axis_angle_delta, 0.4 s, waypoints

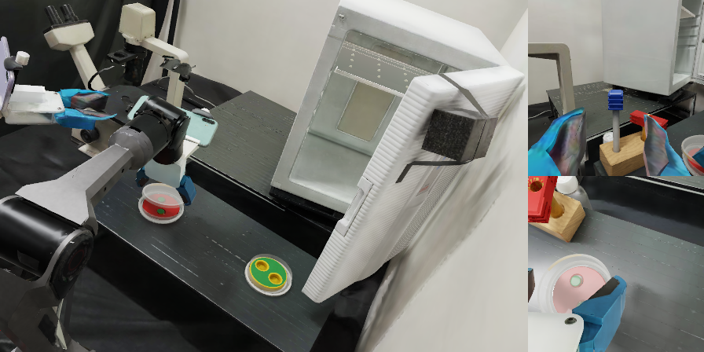R 359 -196 197, 53 13 -84, 24 -97 0, 91. L 391 -6 295, 79 -61 3, -61 -79 -1, 45. Camera -268 -525 775, 81 18 -56, 39 -87 29

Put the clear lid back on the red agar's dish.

right position: 0.0 0.2 -0.4; rotation: 1.00 0.08 0.03 0.5; gripper: 9.0
left rotation: -0.97 -0.19 -0.17 0.1; gripper: 4.5
